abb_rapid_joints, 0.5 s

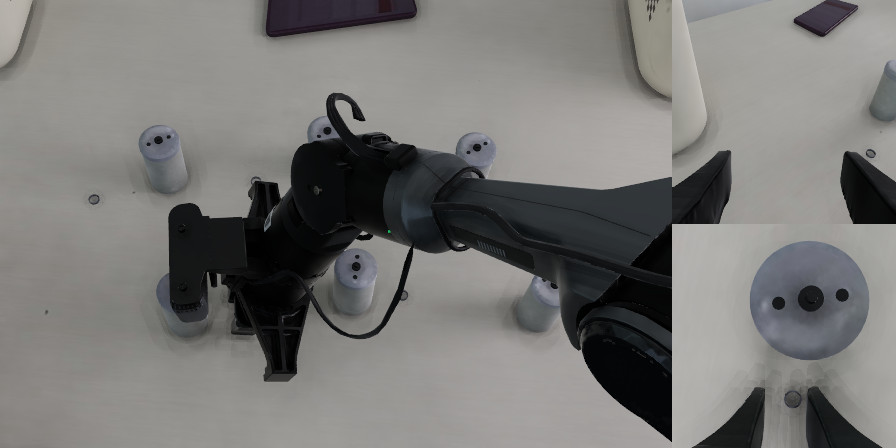R joints 44 121 -75 29 38 -73, 269 48 21, -3 36 -93, 99 10 1, 24. L joints 33 114 -48 91 -64 -31, 388 317 102, 65 -64 -41, -70 -71 0, 61. Camera -2 -6 701, 46 -3 -89, -1 -100 3
T_ROB_R: MoveAbsJ [43.8,121.1,-75.4,28.6,38.5,-72.9], vmax, fine, tool0;
T_ROB_R: g_MoveTo 24.2;
T_ROB_L: MoveAbsJ [32.6,113.7,-47.9,91.2,-63.7,-31.2], vmax, fine, tool0;
T_ROB_L: g_MoveTo 61.2;

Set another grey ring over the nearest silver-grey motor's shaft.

T_ROB_R: MoveAbsJ [44.8,114.4,-86.8,20.8,50.2,-52.3], vmax, fine, tool0;
T_ROB_R: g_MoveTo 25.1;
T_ROB_L: g_MoveTo 62.3;
